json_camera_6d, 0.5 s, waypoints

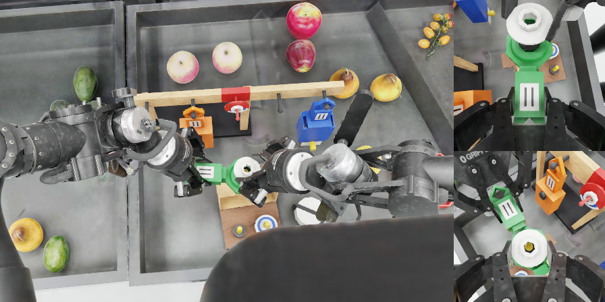R 42 37 834, -48 3 88, 53 -79 31, 52. L -44 45 872, 43 31 85, -3 95 -32, 39. Camera 1053, 0 -33 -94
{"right": {"position": [0.042, 0.037, 0.834], "rotation": [-0.704, -0.610, -0.364, 0.527, -0.792, 0.308], "gripper": 0.052}, "left": {"position": [-0.044, 0.045, 0.872], "rotation": [0.904, -0.109, -0.413, -0.034, 0.945, -0.324], "gripper": 0.039}}

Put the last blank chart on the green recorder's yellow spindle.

{"right": {"position": [0.039, 0.037, 0.837], "rotation": [-0.709, -0.604, -0.364, 0.526, -0.797, 0.298], "gripper": 0.045}, "left": {"position": [-0.044, 0.045, 0.872], "rotation": [0.904, -0.109, -0.414, -0.035, 0.945, -0.324], "gripper": 0.000}}
